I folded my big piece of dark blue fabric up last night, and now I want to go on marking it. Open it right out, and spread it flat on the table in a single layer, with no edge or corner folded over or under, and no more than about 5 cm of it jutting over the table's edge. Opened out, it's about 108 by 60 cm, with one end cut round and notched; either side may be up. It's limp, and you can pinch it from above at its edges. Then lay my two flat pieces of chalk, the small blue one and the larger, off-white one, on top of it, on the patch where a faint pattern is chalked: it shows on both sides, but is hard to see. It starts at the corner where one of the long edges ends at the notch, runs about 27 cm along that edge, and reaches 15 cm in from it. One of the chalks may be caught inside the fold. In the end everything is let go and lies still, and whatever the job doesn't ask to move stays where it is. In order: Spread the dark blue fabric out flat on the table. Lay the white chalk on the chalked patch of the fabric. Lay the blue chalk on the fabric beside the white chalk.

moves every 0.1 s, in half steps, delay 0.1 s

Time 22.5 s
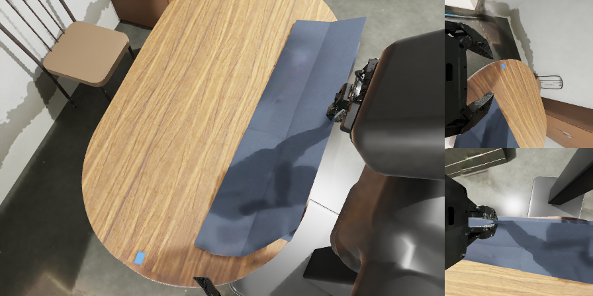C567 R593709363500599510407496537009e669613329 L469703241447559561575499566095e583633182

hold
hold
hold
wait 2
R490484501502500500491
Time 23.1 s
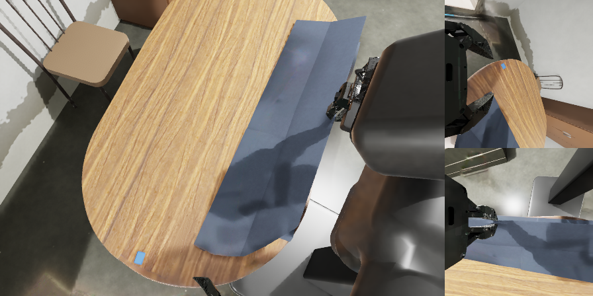C567 R593708364500599511407496537009e669613329 L469703241447559561575499566095e583633182

R481470503
R456438512501498504491
R436412521503498507491
R417402530505498509491
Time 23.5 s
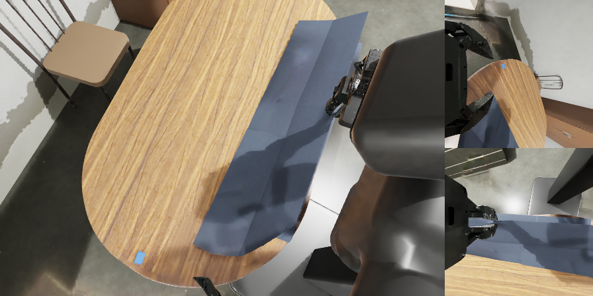C567 R589700364500599511407496537009e668615332 L469703241447559561575499566095e583633182

R406402535505498509491
R393408541506496513491
R384414544508496515491
R378426545506496513491e406524646
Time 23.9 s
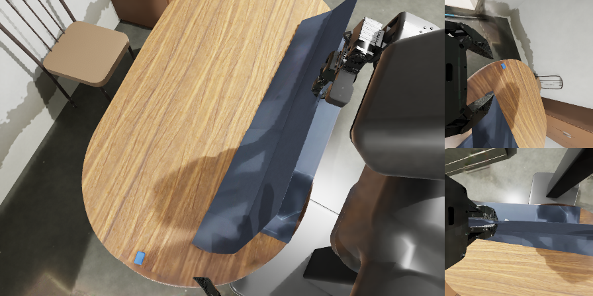C567 R570680371495599513408491537010e656624350 L469703241447559561575499566095e583633182

R372434546506494513491e395490663
R373444550506492511491
R373452552504494513491
R367466551502498514491e393484585
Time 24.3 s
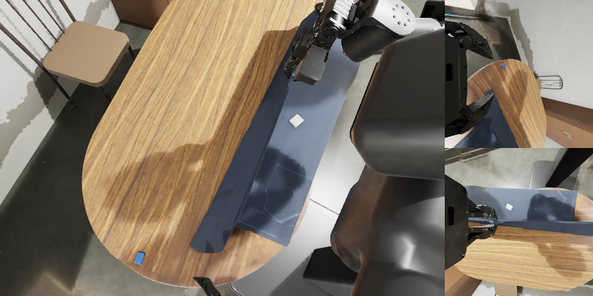C567 R549671378488598513408484535010e639626372 L469703241447559561575499566095e583633182

R365474551502498514491e395486568
R371486554502498514491
R367496551502498516491
R370514546500498516491e409518513
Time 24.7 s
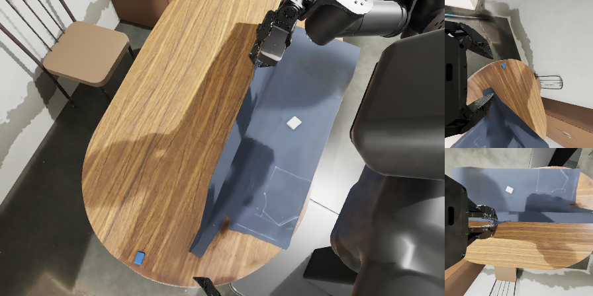C567 R521669390478597513409475534010e617627383 L469703241447559561575499566095e583633182

R371526540498498516491e414512510
R381538541498500512491
R383548538498500512491
R388564532500498512491
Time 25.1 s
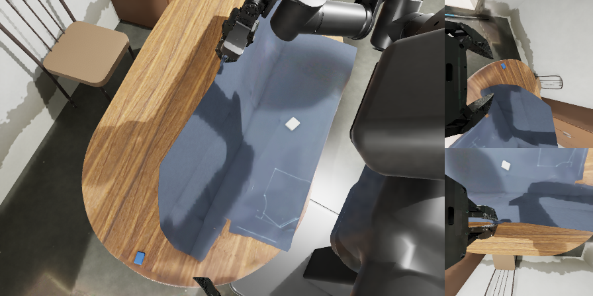C567 R500676398470595512412467534010e603631383 L469703241447559561575499566095e583633182

R394572531502498512491
R405584529502500512491
R411592526503500510491
R422602519504498513491
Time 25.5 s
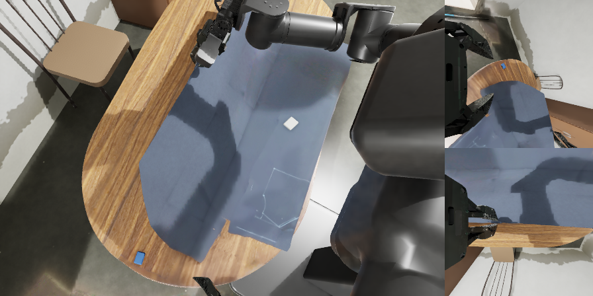C567 R479691405461591514415458533009e589636379 L469703241447559561575499566095e583633182

R431608516506498515491
R445618514506500515491
R452622511504500513491
R463616505504498513491
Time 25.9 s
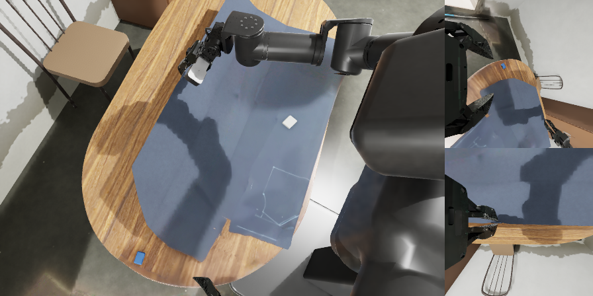C567 R466714410450585518421447530009e579639372 L469703241447559561575499566095e583633182

R469606502504498513491
R480588499503500508491
R492578497501500504491
R497554495502498502491
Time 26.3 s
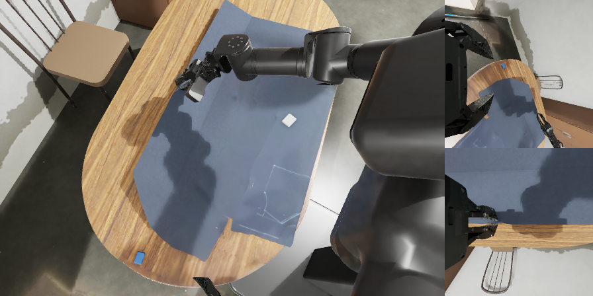C567 R460732412441578521427438528010e566639365 L469703241447559561575499566095e583633182

R503540492500498498491
R505522493
R503508494
R498500498
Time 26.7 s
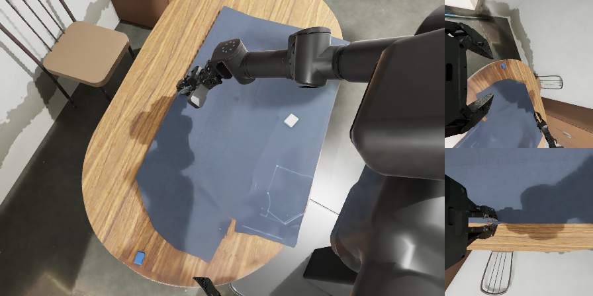C567 R460739412441578521427437528009e554634360 L469703241447559561575499566095e583633182

hold
hold
R498502498500500500520 L491506505496506499500
R498502498500500500520 L485514508492512499500
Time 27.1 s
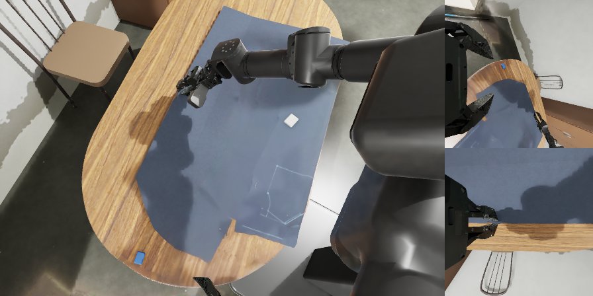C567 R460739412441578521427437528011e553634360 L469703241448560561576500566095e578634180

R498502498500500500516 L465528519484528496490e400512439
R500500500500500500507 L450540525477538495490e357516431
R508484497 L435542527470544496484
R517470494 L437546531471546494488
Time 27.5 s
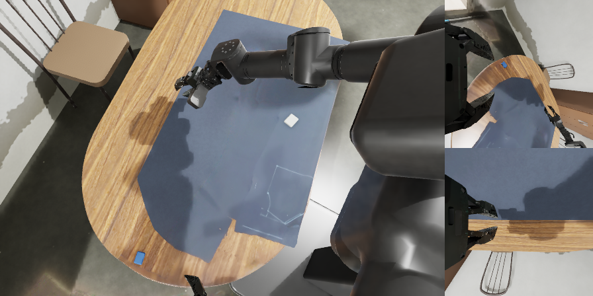C567 R459738411441578521427438528027e556635361 L462710244462569561587504549087e562635172

R554452490498502502508e660556552 L433544533473546494485
R558468492498502500508 L455524520484526498490
R573466484497500495506 L455524520482526499493
R599474474487504492507 L452544523475540494490
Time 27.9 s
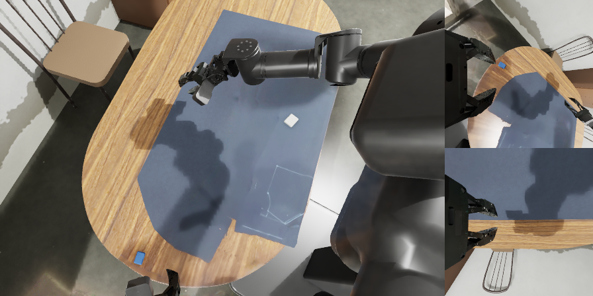C567 R468729408443579520426439530034e582643369 L452719249483582555598506521071e529637171

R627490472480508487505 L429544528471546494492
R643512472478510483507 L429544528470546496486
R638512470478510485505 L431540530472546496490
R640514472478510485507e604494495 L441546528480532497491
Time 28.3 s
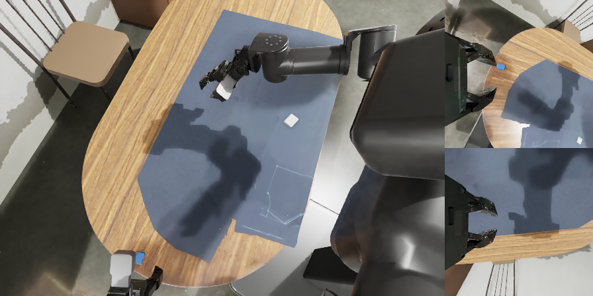C567 R490728402450586511424450541040e601643371 L442728252502591541599502490060e507637180

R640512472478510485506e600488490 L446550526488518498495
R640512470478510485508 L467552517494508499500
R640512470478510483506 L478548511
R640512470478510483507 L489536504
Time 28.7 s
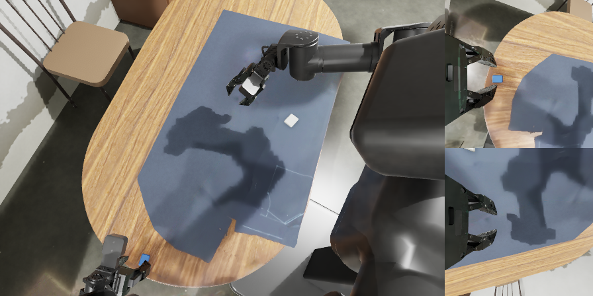C567 R519730394461592498423468555049e621639371 L434740257508594533597500478054e496640195

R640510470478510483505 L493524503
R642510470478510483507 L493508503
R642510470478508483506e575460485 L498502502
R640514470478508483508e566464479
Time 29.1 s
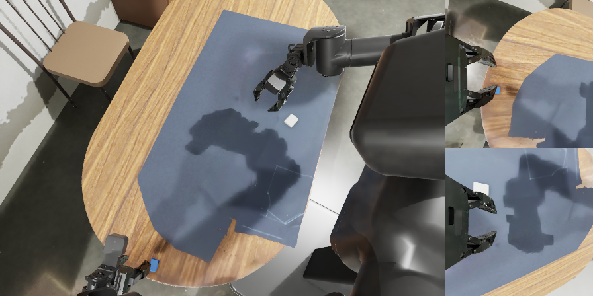C567 R546731388470594484424487564056e636631370 L433743257508594533598500478054e496641198

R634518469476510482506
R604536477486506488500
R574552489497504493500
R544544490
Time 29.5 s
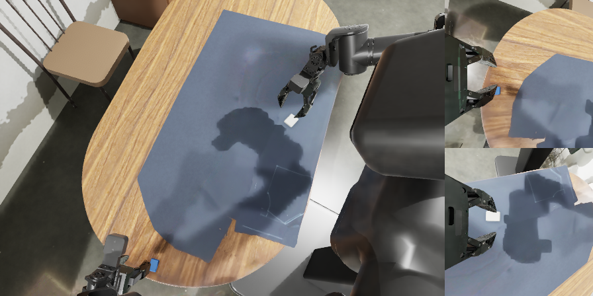C567 R564736383476594476427499568061e644627367 L433743257508594533598500478054e496641198

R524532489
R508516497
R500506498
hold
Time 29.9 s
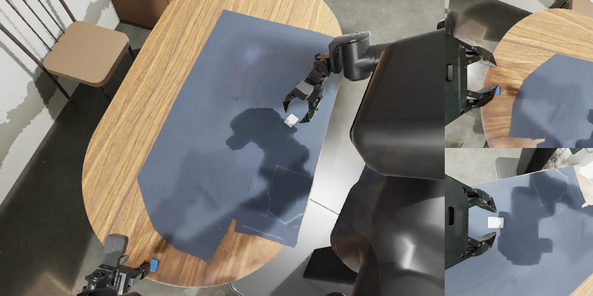C567 R569742382477594476427500569061e645628366 L433743257508594533598500478054e496641198

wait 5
L513500494
L528500486
L548502477500502498500
L559502472
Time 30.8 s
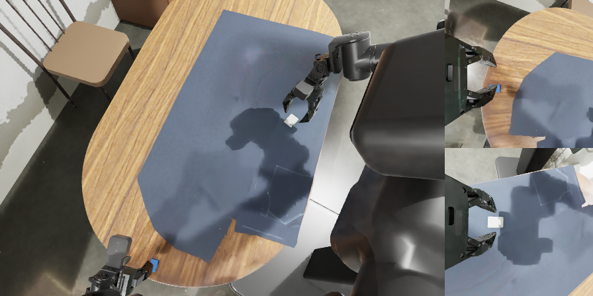C567 R569742382477594476427500568061e644628366 L437742255507594533597500477054e498641194

L546504476
L533504483
L515502492
L507502495
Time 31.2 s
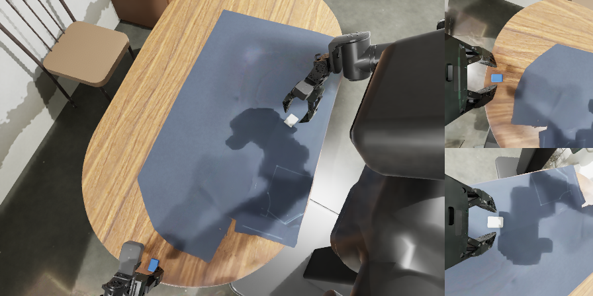C567 R569742382477594476427500568061e644628366 L444742252508594533597500477054e502640188

hold
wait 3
R502504502 L502504498500502500500
R501508504 L502510498
R501508504 L501510496
